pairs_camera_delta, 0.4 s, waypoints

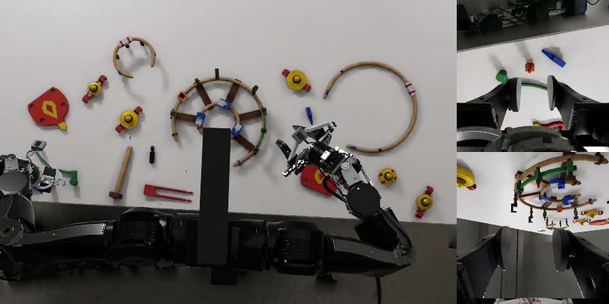R 149 -40 1423, -57 -48 67, -71 69 -11, 50. L -486 73 1490, 0 15 99, -97 -22 3, 37. Camera 1560, 0 -15 -99

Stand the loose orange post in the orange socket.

R: position x=+0 y=+0 z=+0 grip=+1 | L: position x=+4 y=+6 z=+44 rotation rx=-0.4 ry=+0.1 rz=-0.1 grip=+1
